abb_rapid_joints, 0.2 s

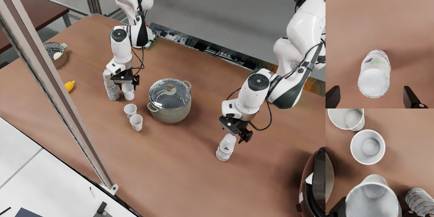R joints 23 20 10 -106 -5 125 5, 532 -199 167, -1 -2 -100, 51 -86 2, 73. L joints -6 4 -7 -125 0 129 7, 534 412 203, 0 0 -100, -33 -94 0, 89. Camera 1142 422 1090, -51 -33 -80, -53 85 -1
T_ROB_R: MoveAbsJ [23.2,20.4,9.5,-106.4,-5.1,125.3,4.9], vmax, fine, tool0;
T_ROB_R: g_MoveTo 72.5;
T_ROB_L: MoveAbsJ [-6.2,4.3,-6.6,-124.6,0.4,129.4,6.6], vmax, fine, tool0;
T_ROB_L: g_MoveTo 89.2;

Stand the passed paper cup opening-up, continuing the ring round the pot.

T_ROB_R: MoveAbsJ [23.1,23.8,9.3,-109.1,-6.1,132.0,5.5], vmax, fine, tool0;
T_ROB_R: g_MoveTo 32.6;
T_ROB_L: MoveAbsJ [-6.2,5.7,-6.6,-125.7,0.7,131.7,6.5], vmax, fine, tool0;
T_ROB_L: g_MoveTo 89.6;
